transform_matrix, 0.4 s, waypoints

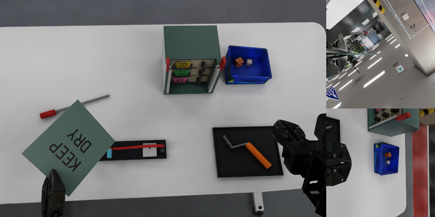R 419 -318 155, 76 1 -64, 2 -100 0, 0. L 288 215 212, 97 -1 25, -21 -61 77, 3. Camera 174 11 858, 38 -4 -92, -2 -100 4
right matrix: 0.645 0.018 0.764 0.419 0.012 -1.000 0.014 -0.318 0.764 0.000 -0.645 0.155; gripper: 0.000
left matrix: -0.145 -0.209 0.967 0.288 0.794 -0.608 -0.012 0.215 0.590 0.766 0.254 0.212; gripper: 0.003

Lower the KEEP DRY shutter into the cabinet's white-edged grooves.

right matrix: 0.645 0.021 0.764 0.419 0.010 -1.000 0.018 -0.317 0.764 -0.004 -0.645 0.154
left matrix: -0.031 -0.290 0.957 0.309 0.712 -0.678 -0.183 0.182 0.701 0.676 0.227 0.230; gripper: 0.000
